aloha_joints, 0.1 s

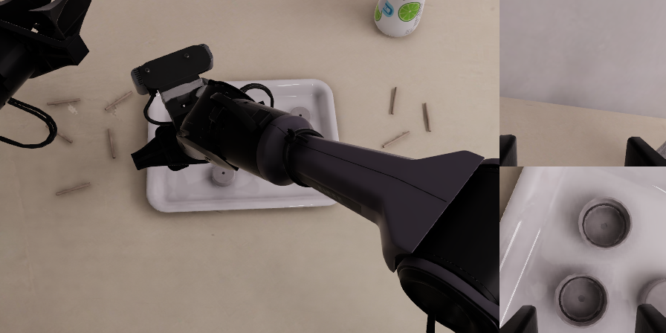R joints 52 128 -87 -15 34 34, 341 67 54, 39 19 -90, 46 -89 1, 43. L joints -14 78 -33 18 -35 -34, 385 194 253, 92 -37 -13, -30 -88 38, 52. Camera 6 -1 696, 42 -1 -91, 4 -100 3
[-0.236, 1.361, -0.569, 0.310, -0.604, -0.600, 0.52, 0.915, 2.233, -1.525, -0.260, 0.600, 0.592, 0.43]

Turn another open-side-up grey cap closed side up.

[-0.193, 1.299, -0.503, 0.362, -0.723, -0.675, 0.53, 0.915, 2.261, -1.532, -0.275, 0.583, 0.618, 0.44]
